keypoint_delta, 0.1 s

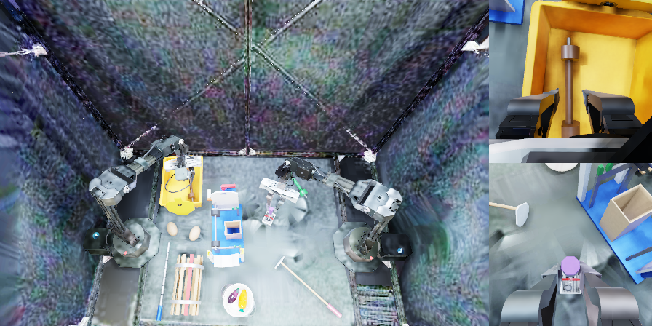R 98 1086 334, -27 80 -54, -90 -1 44, 16. L -260 1154 499, 5 94 -34, -98 -1 -17, 27. Camera 1236, -1 89 45, 100 1 0

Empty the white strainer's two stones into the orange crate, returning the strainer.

R496507490490498502518500488 L500500500463500494536501507
